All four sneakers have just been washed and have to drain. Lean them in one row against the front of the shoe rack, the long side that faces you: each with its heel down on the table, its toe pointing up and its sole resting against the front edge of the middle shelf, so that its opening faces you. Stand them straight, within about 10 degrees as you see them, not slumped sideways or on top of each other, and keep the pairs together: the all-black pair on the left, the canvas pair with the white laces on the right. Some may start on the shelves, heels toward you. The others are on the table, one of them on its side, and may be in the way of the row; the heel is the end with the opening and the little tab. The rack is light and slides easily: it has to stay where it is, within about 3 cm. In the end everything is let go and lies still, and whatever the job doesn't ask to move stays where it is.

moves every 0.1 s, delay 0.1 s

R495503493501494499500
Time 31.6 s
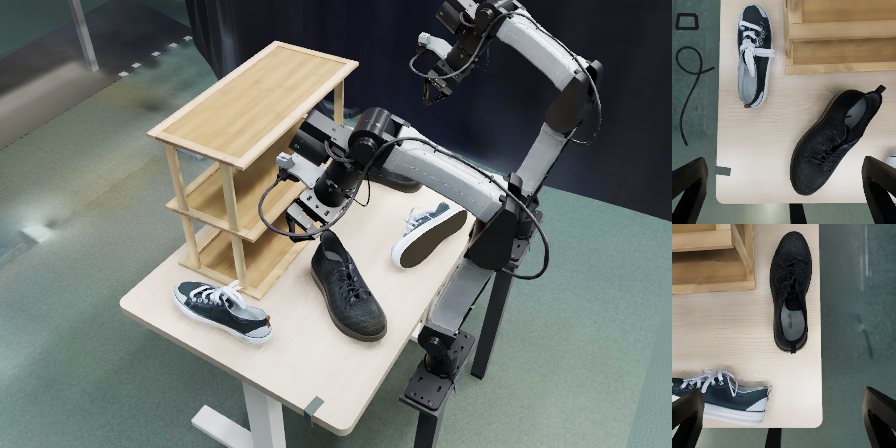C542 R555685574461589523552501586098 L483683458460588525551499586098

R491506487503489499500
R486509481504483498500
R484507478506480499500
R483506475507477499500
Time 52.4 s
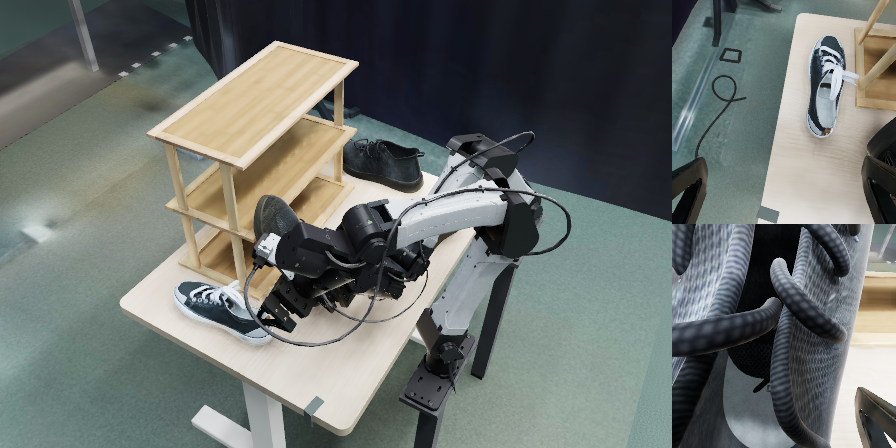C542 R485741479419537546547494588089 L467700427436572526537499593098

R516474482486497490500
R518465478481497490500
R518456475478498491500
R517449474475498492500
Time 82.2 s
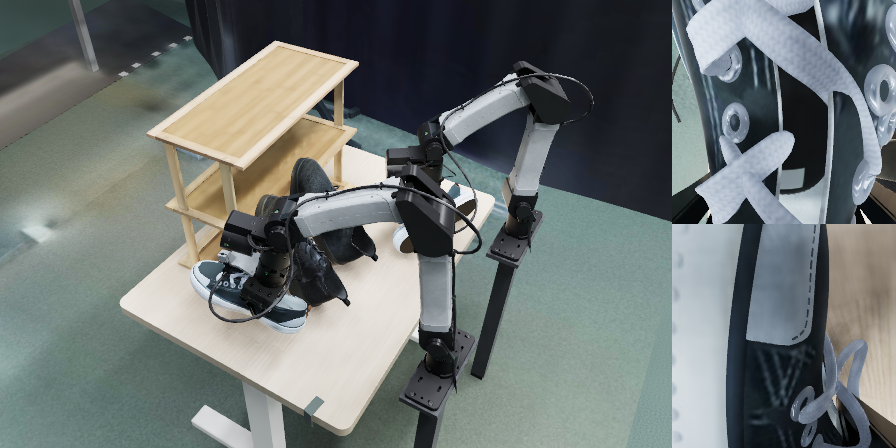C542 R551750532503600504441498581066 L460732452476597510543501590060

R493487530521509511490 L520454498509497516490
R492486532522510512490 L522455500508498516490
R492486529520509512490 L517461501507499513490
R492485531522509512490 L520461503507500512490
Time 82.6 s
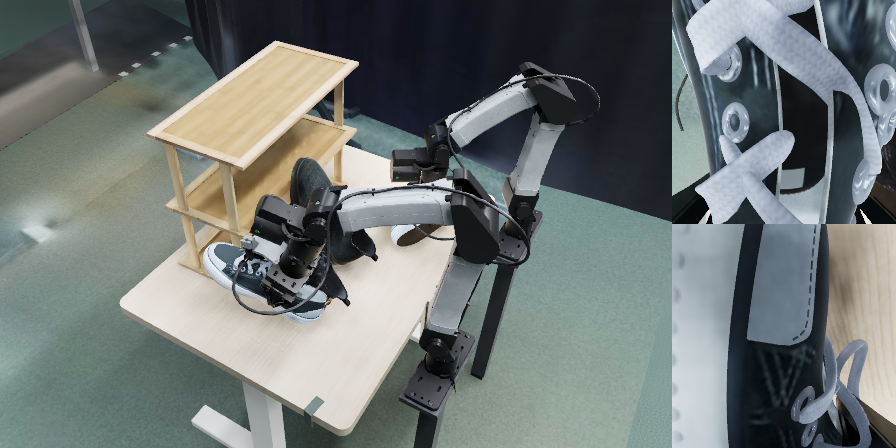C542 R551750538498598520447482583066 L468721450464592515541502591060

R493484533524510513490 L523461506508500512490
R493484528520508511490 L517468506507500510490
R493483533523510512490 L507474506506500509490
R493483538526511513490 L500484506504501506490
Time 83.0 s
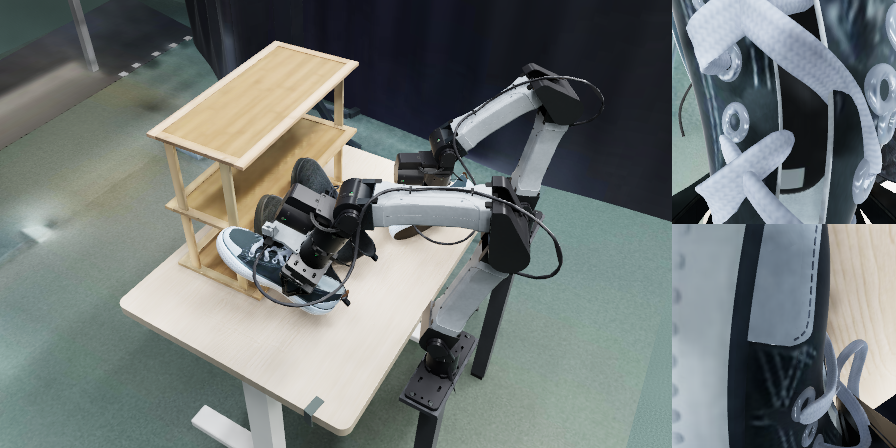C542 R551750542493594533454468583066 L475713450457588517540501592060

R494482543530513515490 L499488506504501504490
R494481551535515515490 L499488506503501504490
R495478557539518515490 L499488506503501504490
R498476557539518514490 L499488505503501504490
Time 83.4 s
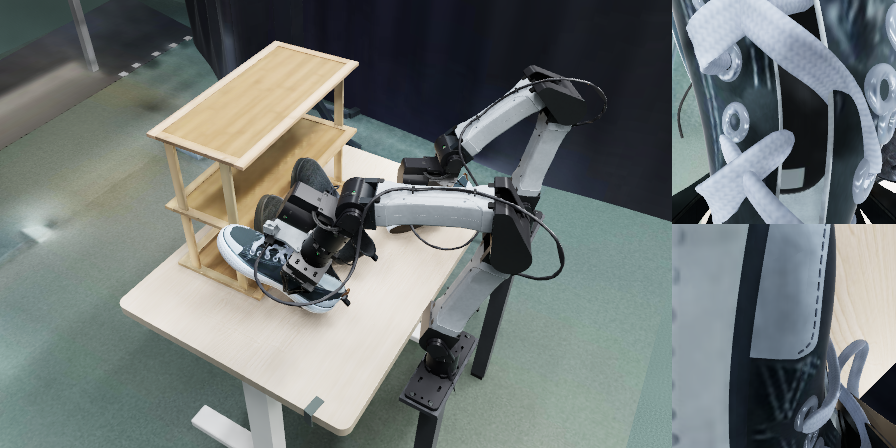C542 R550751547486587548463451579066 L475713450456588518540501592060

R500478550535516513490 L499489503503501504490
R500479545532515512490 L498490502502500504490
R500480535526511509490 L497493501501500503490
R501482531523510508490 L497495500
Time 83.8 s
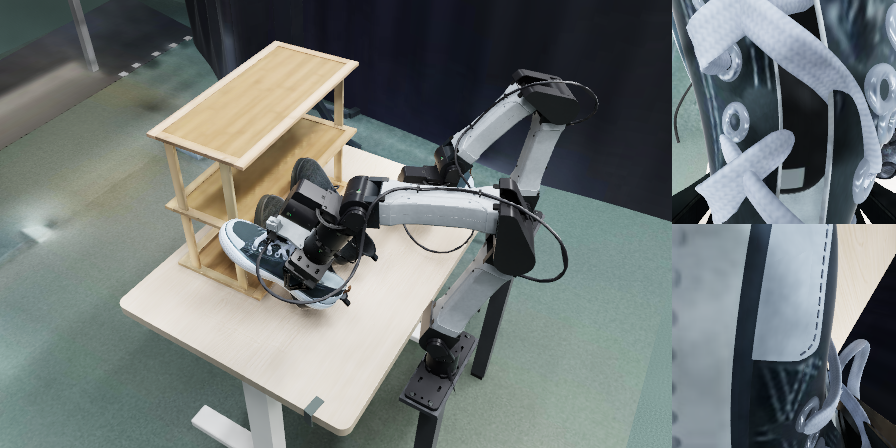C542 R550750558485571569478429567066 L476711451455587521540499592060

R500485527521509507490 L497496500
R500486525519508506490 L497496500
R500488522517507505490 L497497500
R501490519515506504490 L498497500
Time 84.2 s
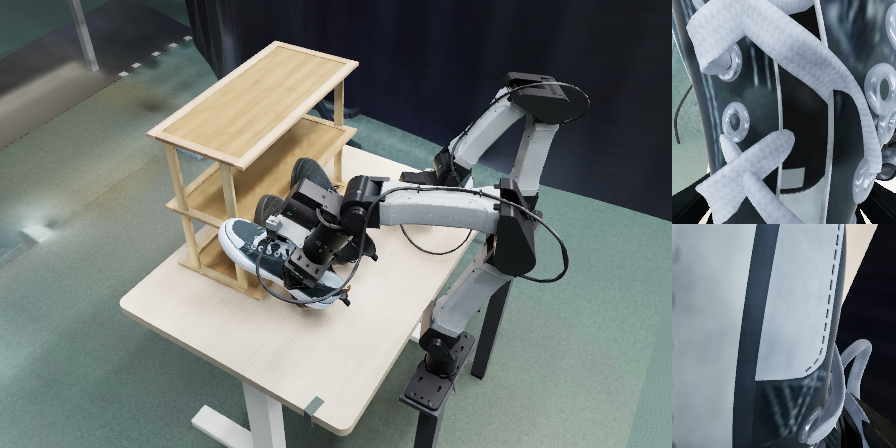C542 R550751562485562577484421560066 L476711451454586521540499592060

R501491517513506504490 L498497500
R502494516512505503490 L499498500
R502495515510505503490
R503495513508505502490
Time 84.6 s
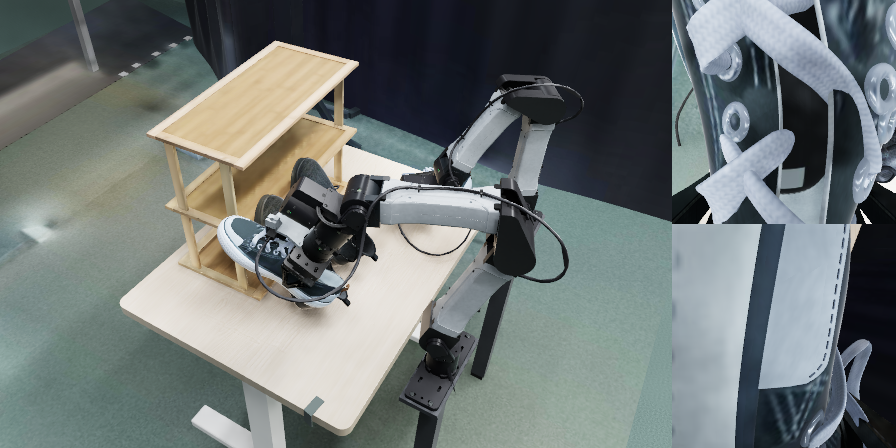C542 R549751564485556581487417555065 L475710452453586521540500592060

R504495512507505501490
R504495511506505501490
R504495511506505501490
R504495511506505501490
R504495511506505501490
R504495511506505501490
R503495511506505501490
R501497505503502501490
R499499500500500500490
R499499500501500500514
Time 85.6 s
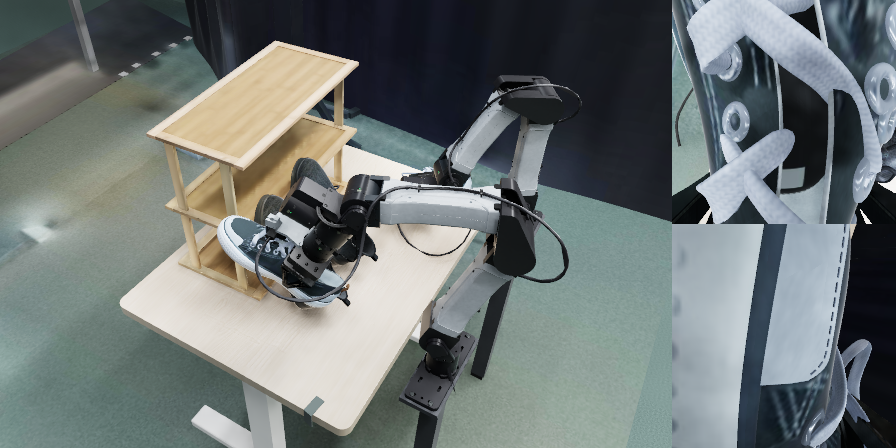C542 R549751564485555582488416553065 L475710452453586521540500592060

R499499500501501501508
R500500501500501500505
R500500502
hold
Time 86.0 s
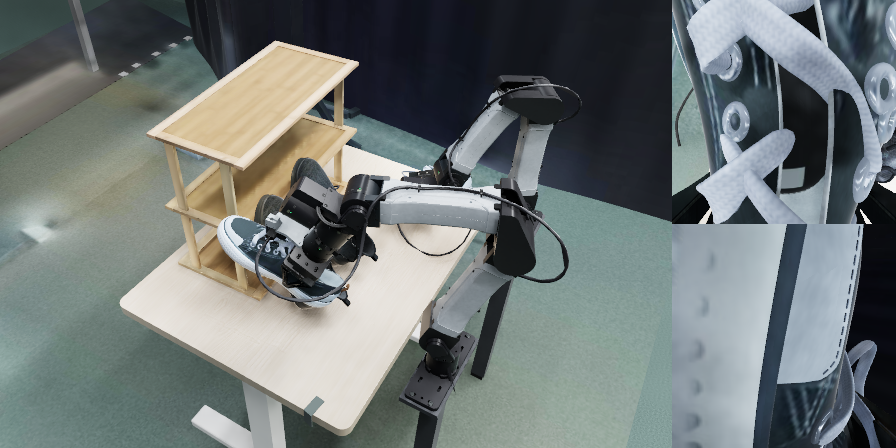C542 R549751564484554583488416553073 L475710452453586521540500592060

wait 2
R500498502500501500505
R499496503500501501505
R499494503500501501514
R499491504501501501512
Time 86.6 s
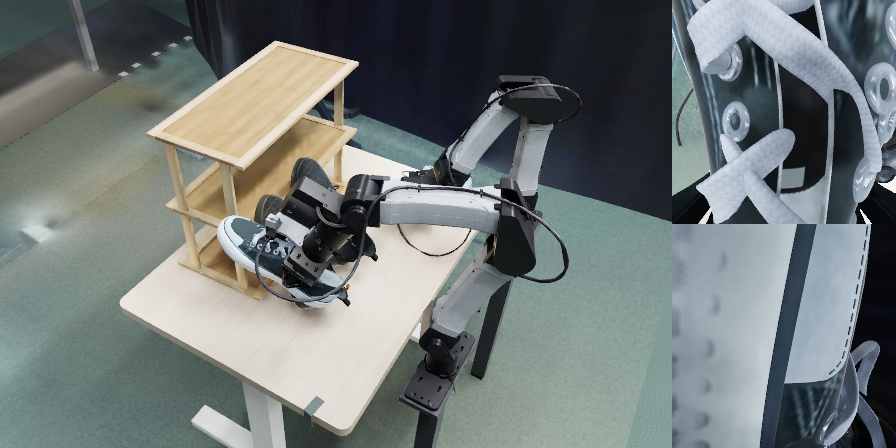C542 R549751564484555582488416553080 L475710452453586521540500592060

R499488500501501501515
R499489494501501501510
R499488485500501502505
R497487478500501504500
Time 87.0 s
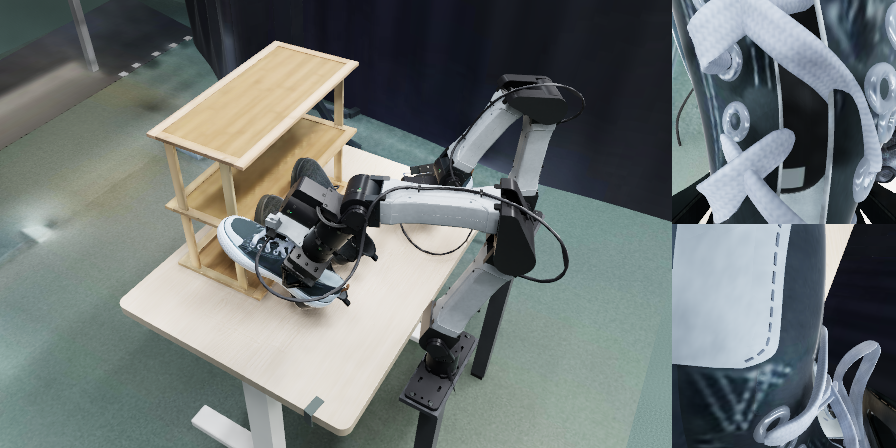C542 R552750562487555582483417553097 L475710452453586521540500592060

R493479473500502508500
R490472471500503511500
R491466470498504514500
R494465469496504515500
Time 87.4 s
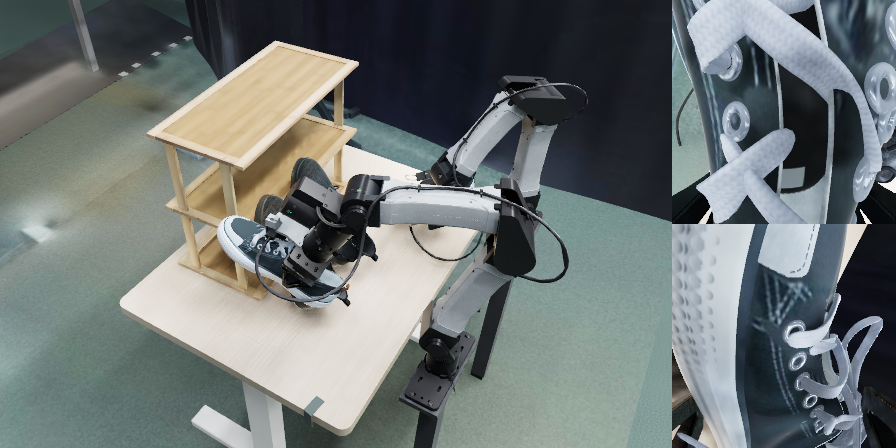C542 R556746554490557582476419553098 L475710452453586521540500592060

R491473478496504516500
R491476482491504516500 L509494510504500503490
R496476484488502512500 L519488520507500506490
R495477486489501510500 L520488519508500506490
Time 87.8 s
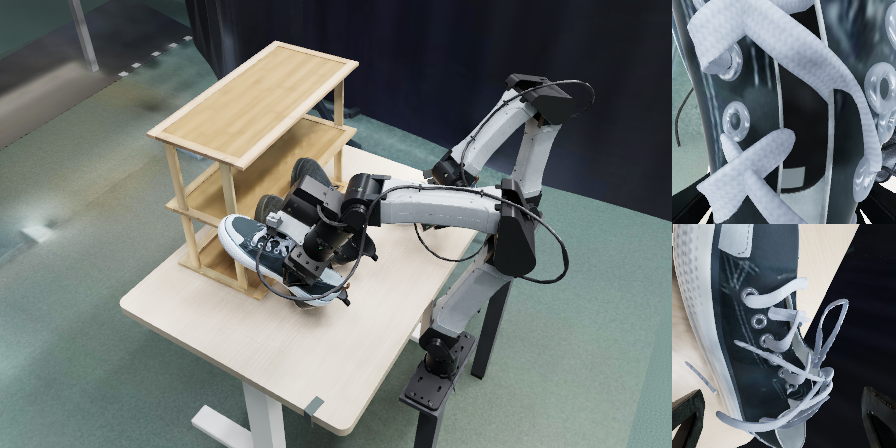C542 R558740547489560579480421558098 L476709454452585522541499591060

R493483490488500508500 L524492520509499505490
R493489494486499506500 L525499523509498504490
R494490497486498504500 L526502525508499503490
R493491504486496502500 L525501524508498503490
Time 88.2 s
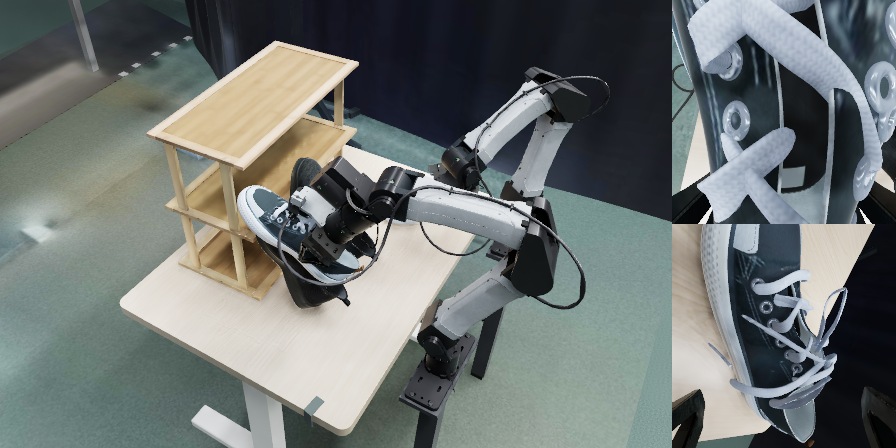C542 R559738544487570570484429569098 L484702463445577532545494589060

R492494509486495500500 L523502524507497502490
R492495512486494498500 L524504526506496502490
R495496509491493497500 L515506515504495501490
R496497509491492496500 L513508514503494501490
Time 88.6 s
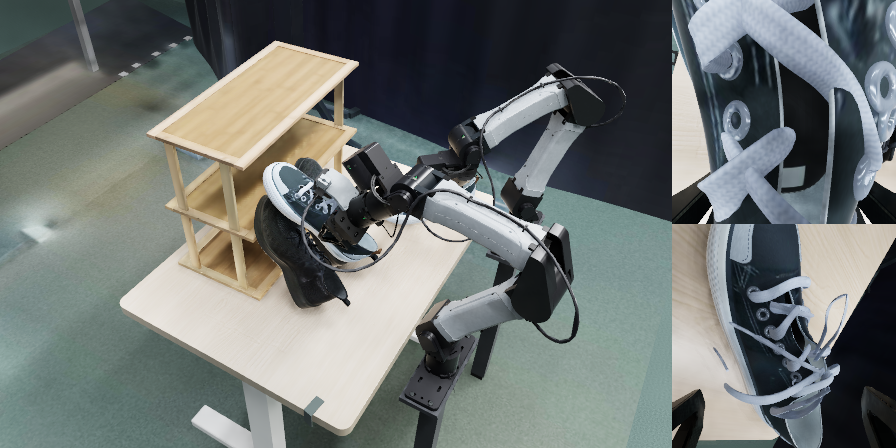C542 R558737547486581557484441580098 L493700475443571542550488586060

R495496511490493497500 L513509517502494501490
R495494514488493498500 L519510526502497501490
R493493509491493499500 L510510515501495501490
R492490508490492500500 L508512515500494501490
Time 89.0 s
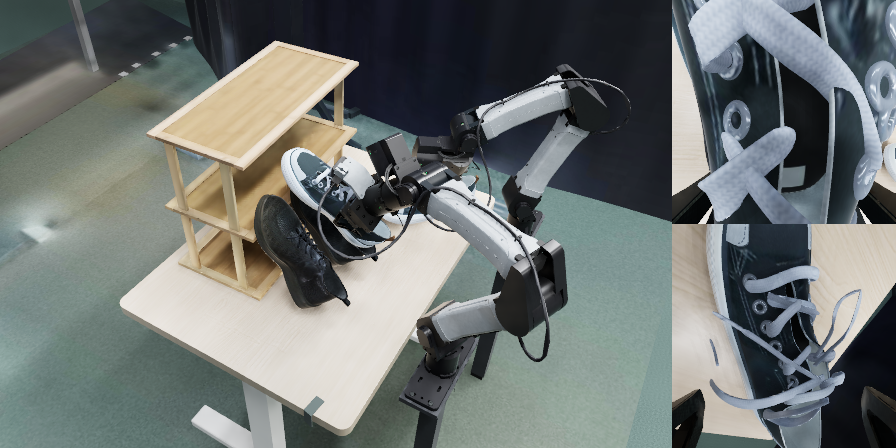C542 R559739551490588546479453586098 L500699484444567548552484584060

R492487509489493501500 L509514519499494502490
R491483511488493502500 L515515527500496502490
R489482507491493503500 L508515516499495501490
R491482507491492502500 L506515515499494502490
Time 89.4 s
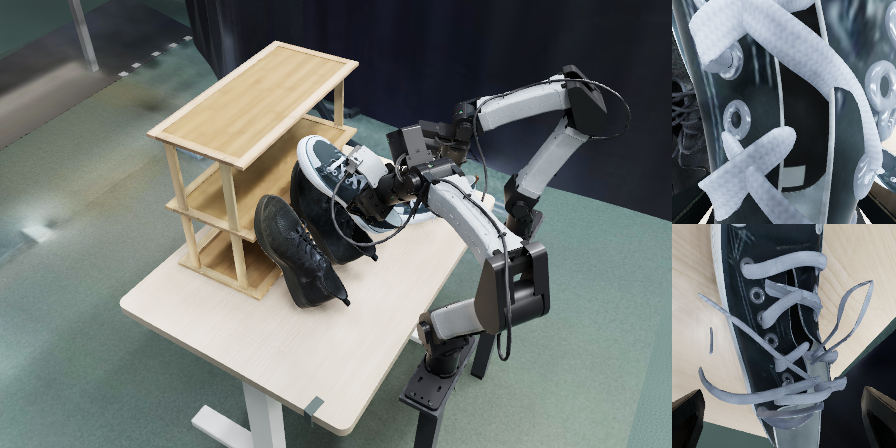C542 R561739553493594533475466591098 L507699494444565552555481582060

R494483509489493501500 L507514519499494504490
R495483512488493501500 L513515527499496504490
R493485508491493502500 L506514516498495503490
R492485507491492502500 L502515517498494506490
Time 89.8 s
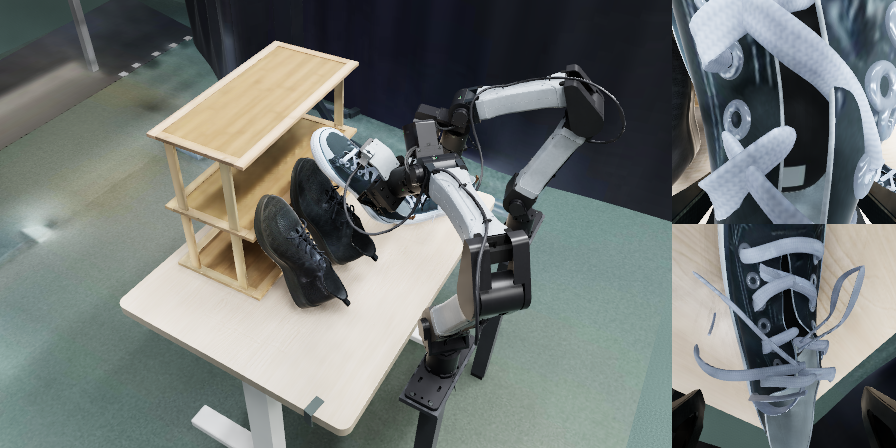C542 R562738555495598521472479594098 L513701504445563555556479580060

R494485509491493501500 L500513520500494508490
R494485512491494501500 L502517523498495509490
R492486509494494503500 L499518511496495507490
R492486508495494504500 L494520506495494508490
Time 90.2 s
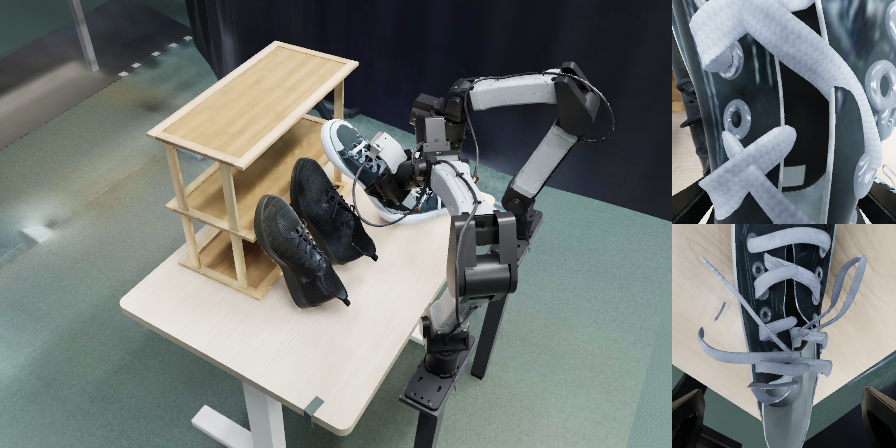C542 R563736557497600508468491594098 L517703513443559557557479579060

R493487508496495503500 L491519505496494509490
R493487510497496503500 L491522505495494509490
R493488509498497503500 L492524501493495508490
R493488509499497503500 L492521499493495508490
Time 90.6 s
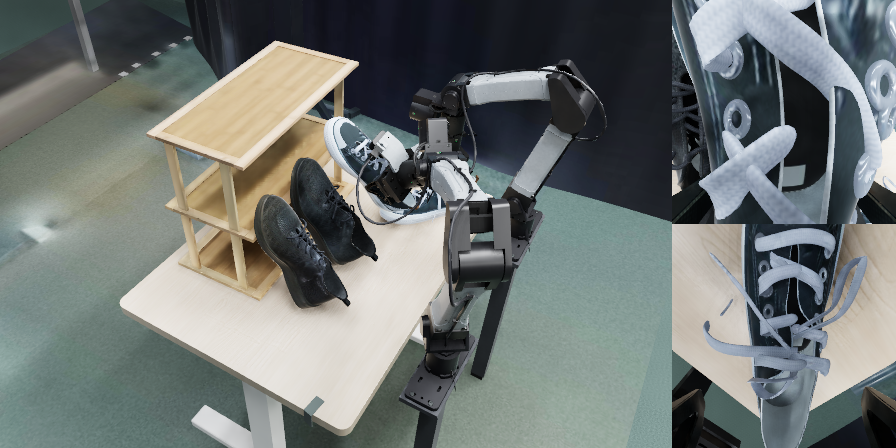C542 R563736557498600501465498594098 L517706519439555557557480580060

R493488509500498503500 L492518498494496508490
R493488510500498503500 L492517497494496508490
R494488510500498503500 L492518497493496508490
R494489509500498503500 L493518497492496508490
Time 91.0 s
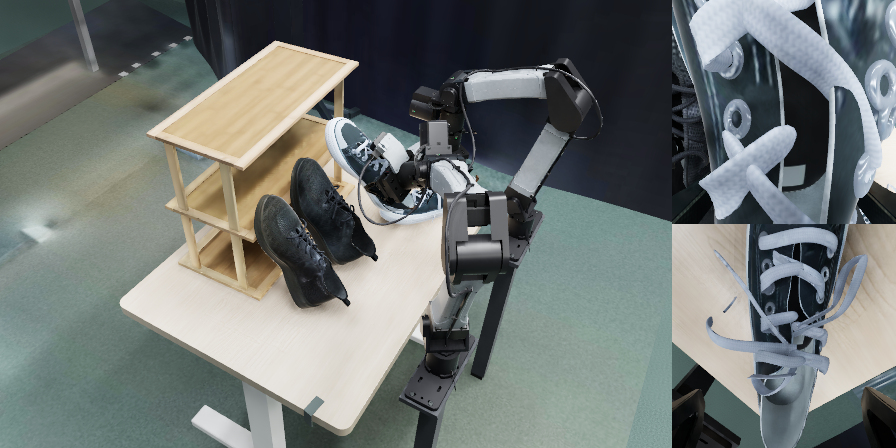C542 R564735558499600498464502593098 L517708521437553557556480580060

R493489509501498503500 L493518496492497507490
R493489509502499503500 L493515493493497506490
R493489509502499503500 L492512492494497506490
R494489508502500503500 L492512491494497506490
